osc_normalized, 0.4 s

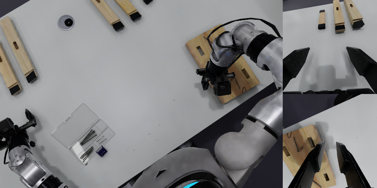R 142 -260 67, -31 19 -93, 45 89 3, 26. L 415 278 32, 84 -1 -53, -8 -99 -10, 85. Camera 142 -9 773, 14 -10 -98, -58 -81 0

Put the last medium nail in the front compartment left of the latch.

[-0.075, -0.296, -0.011, -0.008, 0.020, 0.169, 0.38, 0.000, 0.000, 0.000, 0.000, 0.000, 0.000, -1.00]
